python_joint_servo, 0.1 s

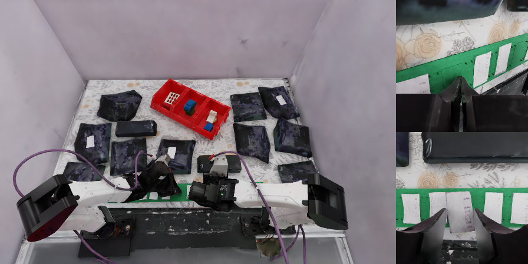R joints 76 75 41 -42 41 71, 142 -102 69, 69 1 -73, 0 -100 -2, 36. L joints -55 78 24 3 4 -62, 139 38 17, 32 -55 -78, 0 -82 58, 0. Camera -126 -34 912, 52 -1 -85, -2 -100 0
right.servo_j([1.324, 1.305, 0.714, -0.741, 0.722, 1.246])
right.gripper.move(0.036)
left.servo_j([-0.955, 1.367, 0.420, 0.057, 0.063, -1.078])
left.gripper.move(0.000)

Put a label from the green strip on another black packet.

right.servo_j([0.988, 1.168, 0.758, -0.685, 0.626, 0.821])
right.gripper.move(0.026)
left.servo_j([-0.956, 1.377, 0.413, 0.040, 0.047, -1.077])
